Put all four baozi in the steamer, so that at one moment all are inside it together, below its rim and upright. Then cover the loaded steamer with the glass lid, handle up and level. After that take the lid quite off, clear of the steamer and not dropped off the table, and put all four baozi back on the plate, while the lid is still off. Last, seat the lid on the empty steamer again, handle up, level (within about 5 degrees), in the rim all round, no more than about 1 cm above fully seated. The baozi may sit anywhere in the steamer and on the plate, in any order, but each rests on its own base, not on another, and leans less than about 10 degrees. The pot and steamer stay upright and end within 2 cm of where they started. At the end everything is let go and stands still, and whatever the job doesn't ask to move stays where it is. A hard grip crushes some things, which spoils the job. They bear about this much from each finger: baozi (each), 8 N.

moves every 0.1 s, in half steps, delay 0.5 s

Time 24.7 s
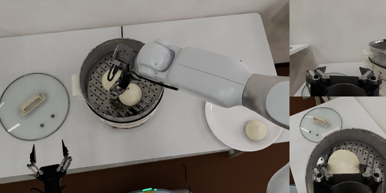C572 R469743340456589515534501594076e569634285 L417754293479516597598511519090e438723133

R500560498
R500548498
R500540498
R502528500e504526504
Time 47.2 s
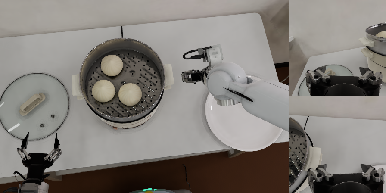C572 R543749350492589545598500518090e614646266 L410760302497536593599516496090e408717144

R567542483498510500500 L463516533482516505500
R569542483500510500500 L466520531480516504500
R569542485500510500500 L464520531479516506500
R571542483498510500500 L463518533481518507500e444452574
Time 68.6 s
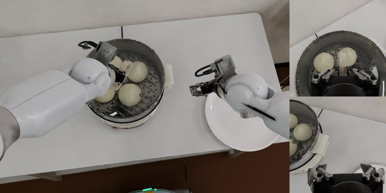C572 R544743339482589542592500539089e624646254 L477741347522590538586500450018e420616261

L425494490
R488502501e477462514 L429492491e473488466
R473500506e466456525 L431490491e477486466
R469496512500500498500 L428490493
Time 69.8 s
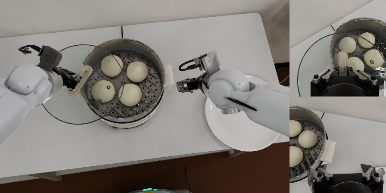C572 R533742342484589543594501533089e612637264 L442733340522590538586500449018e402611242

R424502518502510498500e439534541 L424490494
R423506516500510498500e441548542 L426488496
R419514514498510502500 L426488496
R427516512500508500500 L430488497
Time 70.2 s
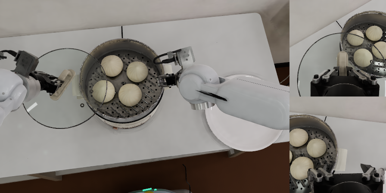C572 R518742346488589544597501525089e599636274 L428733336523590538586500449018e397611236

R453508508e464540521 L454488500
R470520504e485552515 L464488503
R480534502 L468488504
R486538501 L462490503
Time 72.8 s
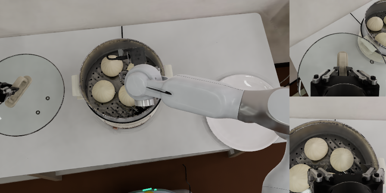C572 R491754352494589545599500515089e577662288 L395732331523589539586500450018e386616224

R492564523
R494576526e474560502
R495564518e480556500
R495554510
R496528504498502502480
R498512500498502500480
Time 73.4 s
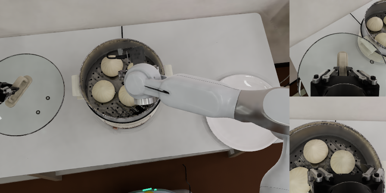C572 R490758356493588546599500515089e575664288 L395732331523589539586500450018e386616224

R498504496498500500486
R498504496
R500504496
R500504496
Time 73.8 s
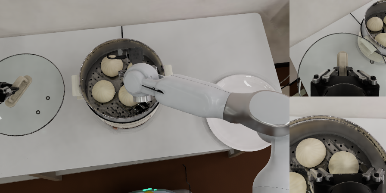C572 R489768360493589546599500515087e571672289 L395732331523589539586500450018e386616224

R500502496
R500484496
R500464496
R502416500
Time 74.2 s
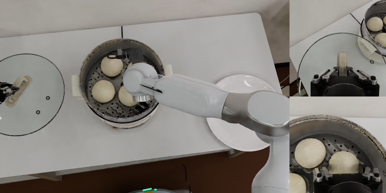C572 R489769360494589546599500514072e571672289 L395732331523589539586500450018e386616224

R506380506
R524372506e547462492
R544384501e561468485
R534434501
R515470507
R502492502
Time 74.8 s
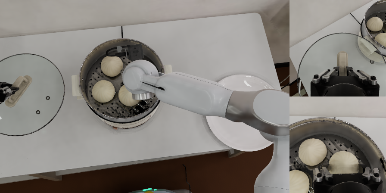C572 R490761358494590544599500514072e573669289 L395732331523589539586500450018e386616224

R500496500
R500496500
hold
hold
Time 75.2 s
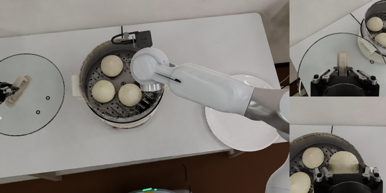C572 R495743358493589545599500514072e581663287 L395732331523589539586500450018e386616224

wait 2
R506500500
R510500499
R539500493
R561500487
R579500486
R579500484
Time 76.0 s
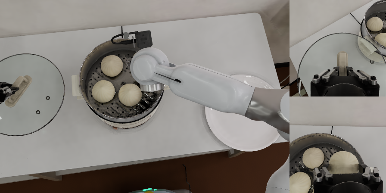C572 R495743358494589545599500514072e582662287 L395732331523589539586500450018e386616224

R579502484
R579506484
R579508486500504500500
R577510484
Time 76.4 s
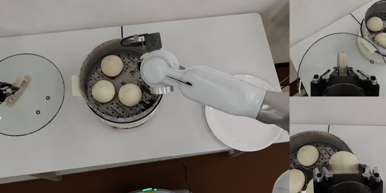C572 R503743356493589545599500515072e588662284 L395732331523589539586500450018e386616224

R575516484
R578522482
R578524482
R576528480
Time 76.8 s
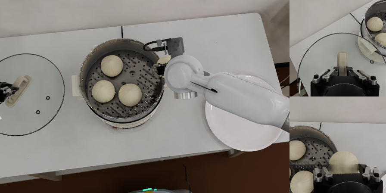C572 R518743353493589545599500514072e601662277 L395732331523589539586500450018e386616224

R576532482498504500500
R574536480
R572538481
R570542479
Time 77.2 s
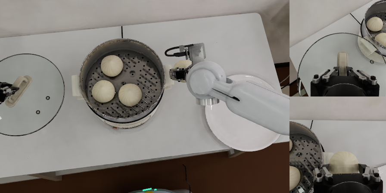C572 R532745350494589546599500514072e612662270 L395732331523589539586500450018e386616224

R572542479
R570544479
R570542479498504500500
R570544477
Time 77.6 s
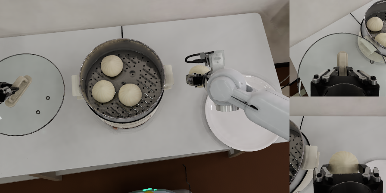C572 R545750347494589546599500513072e620663261 L395732331523589539586500450018e386616224

R570544479
R572544479e521494463
R574544480e519494465
R575538486500504498500
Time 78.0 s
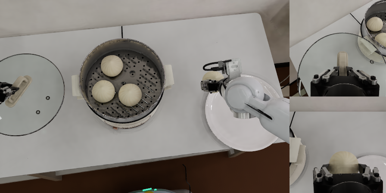C572 R558757344494589546599500512072e627664253 L395732331523589539586500450018e386616224

R573538486
R572544479
R574544480498504500500
R574542482
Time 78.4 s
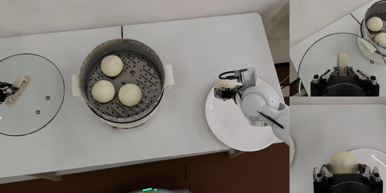C572 R570766340494589545599501512072e632665245 L395732331523589539586500450018e386616224

R574542480
R574542480
R574544480498504498500
R568540481
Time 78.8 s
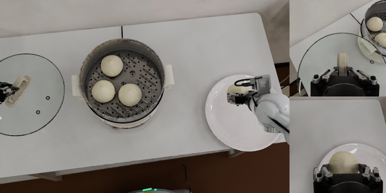C572 R583772338495589546599500511072e635665239 L395732331523589539586500450018e386616224

R545528485
R539524489
R535522491
R537524487
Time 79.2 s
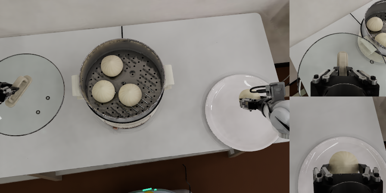C572 R596779335495588546599500510072e637665234 L395732331523589539586500450018e386616224

R531520488
R525516492
R521512494
R519512493
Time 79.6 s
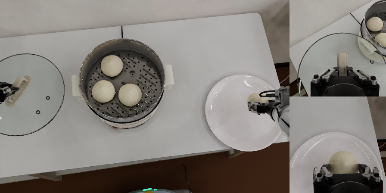C572 R604784334496589546600500509072e638665231 L395732331523589539586500450018e386616224

R519512493
R519512493
R517512493
R512510495
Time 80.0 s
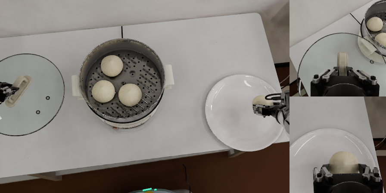C572 R609787332496589546600500509072e638665230 L395732331523589539586500450018e386616224

R506506494
R504504496
R502504496
R502504498
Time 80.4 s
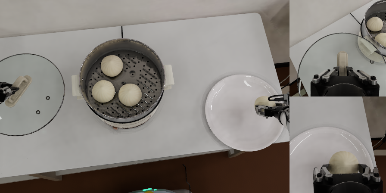C572 R611788332496589546600500509072e638665230 L395732331523589539586500450018e386616224

R502504498
hold
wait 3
R500508500
R500514500
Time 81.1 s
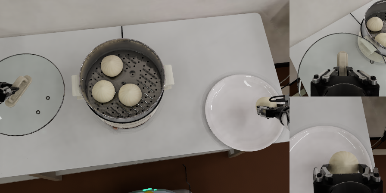C572 R613789331496589546600500509072e638666230 L395732331523589539586500450018e386616224

R500542502
R500564502
R498568496
R496558494
R496532498498500500519
R496512498498500500519
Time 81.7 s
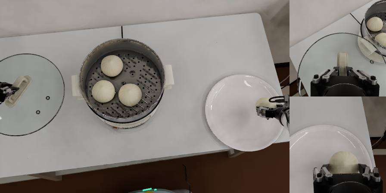C572 R613791332496589546600500509072e638666231 L395732331523589539586500450018e386616224

R498500500500500502514
hold
hold
hold
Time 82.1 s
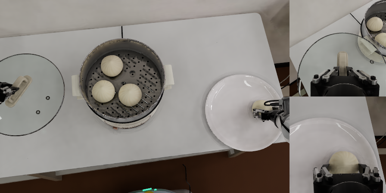C572 R613802332496589546600500509074e635670237 L395732331523589539586500450018e386616224

hold
R502468500
R502436500
R483398511
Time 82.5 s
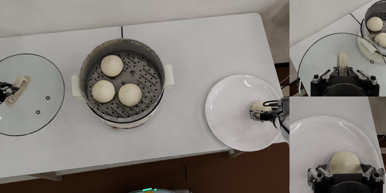C572 R612803332496589545600500509090e635670237 L395732331523589539586500450018e386616224

R469380516
R432388525504496502500
R408406529504492502500
R402434525504490502500e497504510
R414450522504490502500e495508518
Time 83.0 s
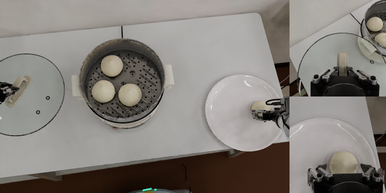C572 R613796330496590544600500509090e636668234 L395732331523589539586500450018e386616224

R423468510500492502500
R425468510500492500500
R420460518502492500500
R420460518502490502500
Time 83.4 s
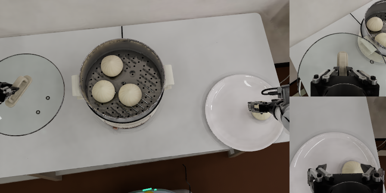C572 R601777334496589545599499511090e638664230 L395732331523589539586500450018e386616224

R421462516502490502500
R423462516500492500500
R421462516500490500500
R420458518502490502500
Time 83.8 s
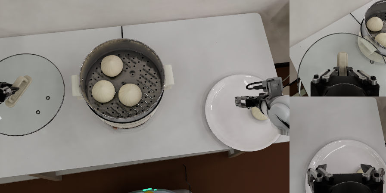C572 R588770336494589545599499515090e637665234 L395732331523589539586500450018e386616224

R423460516502492502500
R423460516502492500500e477478544
R421460514502490500500e472474548
R423458516502490500500
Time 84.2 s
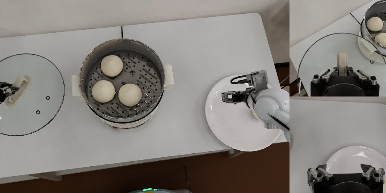C572 R574764339492589544598500519090e634665240 L395732331523589539586500450018e386616224

R425460516502490500500
R425464514502490500500
R425466516502492500500
R425468516500492500500e458468549
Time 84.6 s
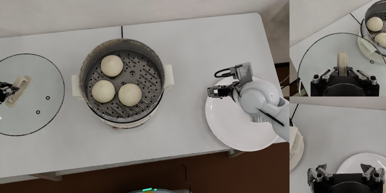C572 R561757341489589544597500523090e630663248 L395732331523589539586500450018e386616224

R421470516502492500500e454464551
R422470520502490498500
R423476516500490500500
R423480516502492500500
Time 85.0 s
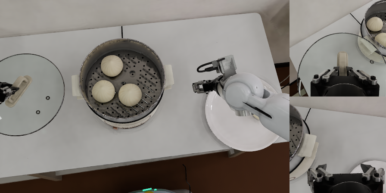C572 R547751344487589543596500528090e624660256 L395732331523589539586500450018e386616224

R421482516502492500500e444474544
R419486514500492500500e440468546
R421488516502492498500
R419492516502492498500
